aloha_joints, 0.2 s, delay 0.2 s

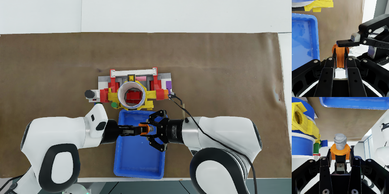R joints 11 -14 19 -130 69 128 82, 410 12 268, 0 79 -61, -100 1 1, 40. L joints -63 -18 26 -134 -54 135 2, 409 18 266, -2 -79 -61, 0 -61 79, 15. Camera 459 2 858, 12 0 -99, -1 -100 0
[-1.108, -0.310, 0.450, -2.332, -0.944, 2.359, 0.031, 0.17, 0.191, -0.240, 0.338, -2.276, 1.200, 2.234, 1.436, 0.46]

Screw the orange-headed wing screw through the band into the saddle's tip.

[-1.108, -0.310, 0.449, -2.332, -0.945, 2.360, 0.032, 0.00, 0.190, -0.239, 0.338, -2.276, 1.199, 2.234, 1.436, 0.61]
